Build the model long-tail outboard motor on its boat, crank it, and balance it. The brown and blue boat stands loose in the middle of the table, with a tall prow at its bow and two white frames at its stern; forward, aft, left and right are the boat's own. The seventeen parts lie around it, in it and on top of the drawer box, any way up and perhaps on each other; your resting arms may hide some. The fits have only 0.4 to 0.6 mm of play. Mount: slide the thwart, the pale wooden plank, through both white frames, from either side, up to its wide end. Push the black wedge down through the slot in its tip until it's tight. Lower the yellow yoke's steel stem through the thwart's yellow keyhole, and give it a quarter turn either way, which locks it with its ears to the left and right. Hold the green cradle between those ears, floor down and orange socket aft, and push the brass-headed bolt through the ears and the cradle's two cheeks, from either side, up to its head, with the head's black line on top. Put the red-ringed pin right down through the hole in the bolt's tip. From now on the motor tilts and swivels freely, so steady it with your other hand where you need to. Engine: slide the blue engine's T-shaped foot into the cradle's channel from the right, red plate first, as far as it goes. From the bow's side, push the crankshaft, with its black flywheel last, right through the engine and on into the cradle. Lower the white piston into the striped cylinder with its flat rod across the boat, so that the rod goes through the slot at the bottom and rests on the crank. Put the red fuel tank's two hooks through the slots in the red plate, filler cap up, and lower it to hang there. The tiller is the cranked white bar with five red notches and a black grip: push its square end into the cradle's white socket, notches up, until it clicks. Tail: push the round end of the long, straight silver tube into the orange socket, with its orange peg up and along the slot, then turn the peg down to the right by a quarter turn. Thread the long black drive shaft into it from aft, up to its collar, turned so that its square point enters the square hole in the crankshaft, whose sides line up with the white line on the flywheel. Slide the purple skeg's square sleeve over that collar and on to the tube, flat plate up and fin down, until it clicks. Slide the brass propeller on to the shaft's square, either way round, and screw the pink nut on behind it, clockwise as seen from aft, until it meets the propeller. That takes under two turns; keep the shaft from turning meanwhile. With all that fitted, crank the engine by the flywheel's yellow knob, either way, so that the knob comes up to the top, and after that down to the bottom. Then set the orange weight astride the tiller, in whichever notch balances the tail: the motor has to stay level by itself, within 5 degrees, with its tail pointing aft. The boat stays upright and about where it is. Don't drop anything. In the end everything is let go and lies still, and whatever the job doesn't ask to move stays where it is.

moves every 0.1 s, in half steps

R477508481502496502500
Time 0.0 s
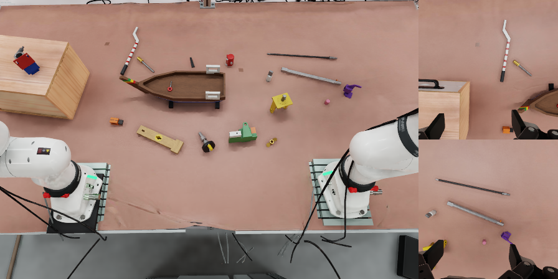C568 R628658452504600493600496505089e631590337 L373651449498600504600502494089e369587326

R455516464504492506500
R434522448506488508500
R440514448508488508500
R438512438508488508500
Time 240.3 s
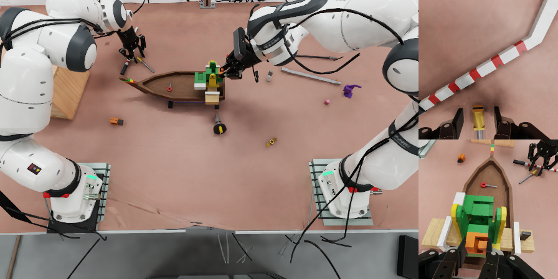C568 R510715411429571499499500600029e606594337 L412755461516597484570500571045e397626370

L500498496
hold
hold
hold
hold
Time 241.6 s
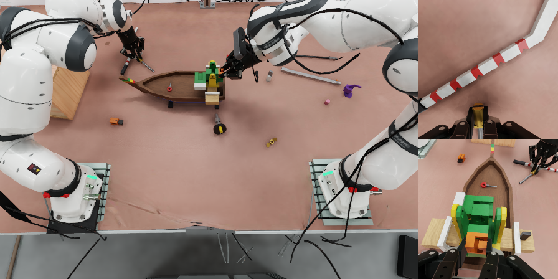C568 R510715411429571499499500600029e606594337 L412755460516597484570500572015e397625370

hold
hold
hold
hold
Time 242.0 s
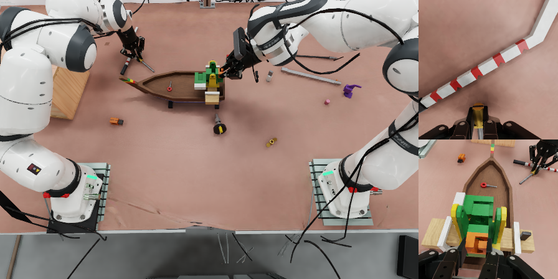C568 R510715411429571499499500600029e606594337 L412755460516597484569500572015e397625370

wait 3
L500494500
L500484500
L500468500
L500450500
L502424496498502498490
L504402490496504496490
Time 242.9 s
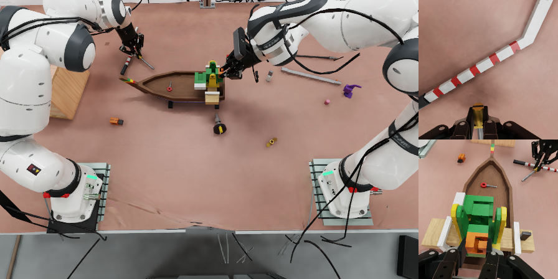C568 R510715411429571499499500600029e606594337 L412749462516598485569499572015e397623368

L517376479497510484490
L529358469497516476490
L543350462497524466490
L554348458497528458490
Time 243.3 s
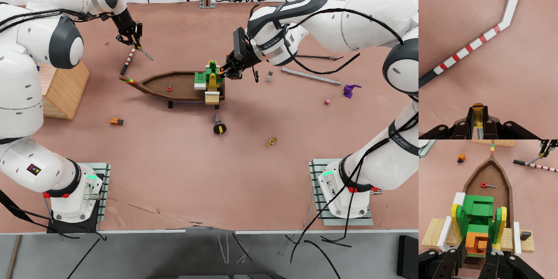C568 R510715411429571499499500600029e606594337 L417730460524596483573494568015e393614363

L571356462500528452490
L585364469500528448490
L601380478504528446490
L611390486506530446490
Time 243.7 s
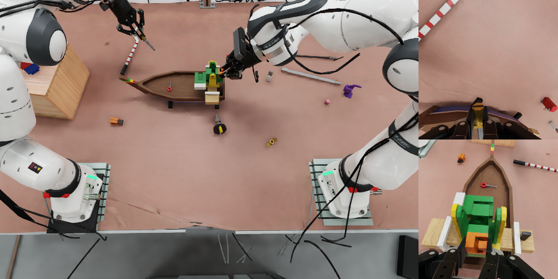C568 R510715411429571499499500600029e606594337 L429711455543588479578476558015e388607358

L608408498508526450490
L604422508508524454490
L592436511507522458490
L590444515507520458490
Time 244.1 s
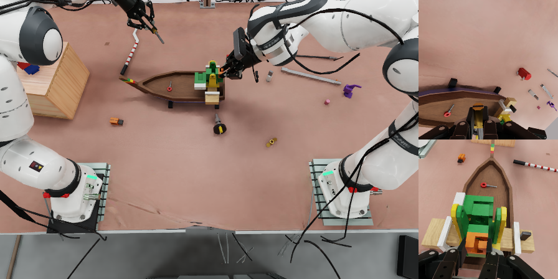C568 R510715411429571499499500600029e606594337 L442701454556580477577461550015e387607358

L591452521509520458490
L585460525509518460490
L591468527509518460490
L595474529511518458490
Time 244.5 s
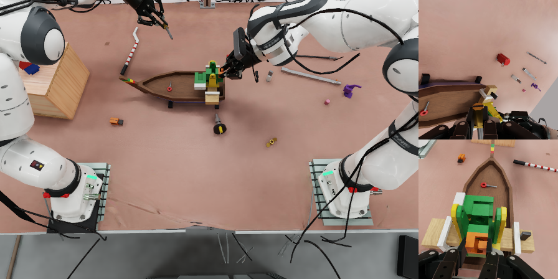C568 R510715411429571499499500600029e606594337 L456695454568569475572445542015e388609360

L589476531511516460490
L591480531511516458490e492552550
L593482531514516456490e492556552
L583482533513512458490
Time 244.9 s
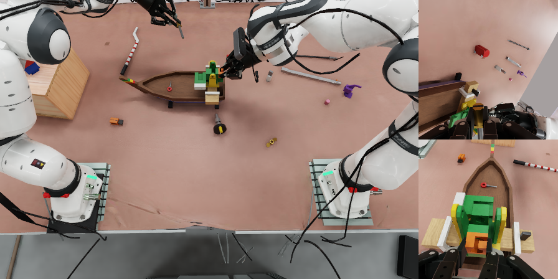C568 R510715411429571499499500600029e606594337 L469694454576559473565432534015e388613364

L585488537516510457490
L589492539518510453490
L577492537515508459490
L579498535518506455490
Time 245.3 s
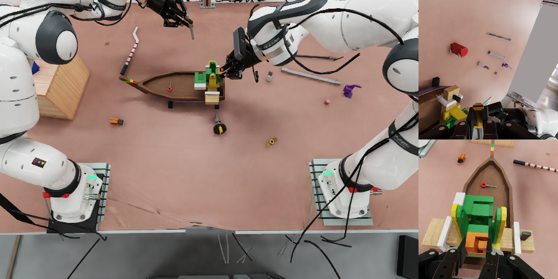C568 R510715411429571499499500600029e606594337 L481695455584546471553420526015e390619369

L583502535520506451490
L563496534517504459490
L561504530518502457490
L563506530520502451490
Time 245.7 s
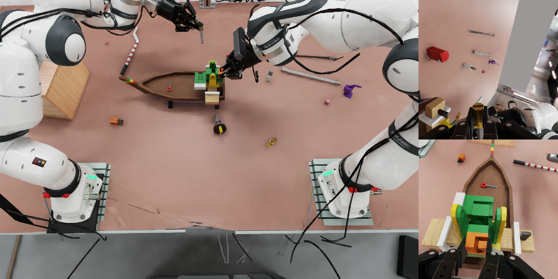C568 R510715411429571499499500600029e606594337 L492698455590534471540410519015e391626373

L561512522524500445490
L559522518524498441490
L544526512524496443490
L528520511522496449490
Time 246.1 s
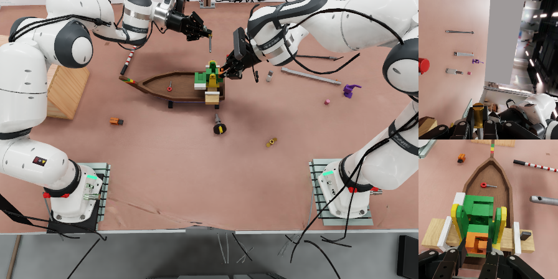C568 R510715411429571499499500600029e606594337 L501706452595516472519402509015e392635377

L516508513518494455490
L505490518513496464490
L499480516509496472490
L497472516507496478490
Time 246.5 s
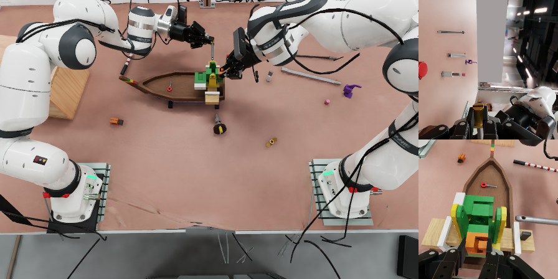C568 R510715411429571499499500600029e606594337 L502711450596508473509401504015e392640379

L498470514507494480490
L498472510505494482490
L496478506505494482490
L494480502503494482490
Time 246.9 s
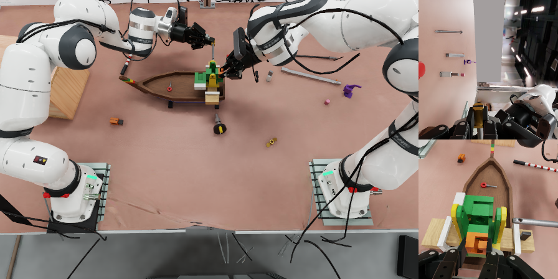C568 R510715411429571499499500600029e606594337 L503712448596506473507400502015e392640379

L492480502503494484490
L492476508503494484490
L492470512503494484490
L491466516502494486490
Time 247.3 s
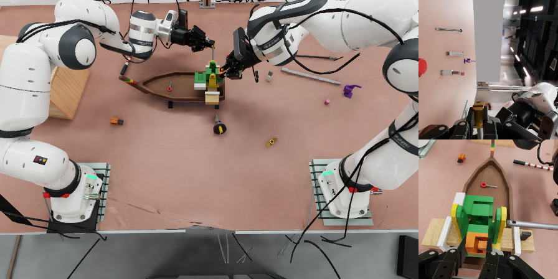C568 R510715411429571499499500600029e606594337 L503713447596505473506400503015e392640379

L491466518502494486490
L491466518502494486490
L491466518502494486490
L492472514502496488490
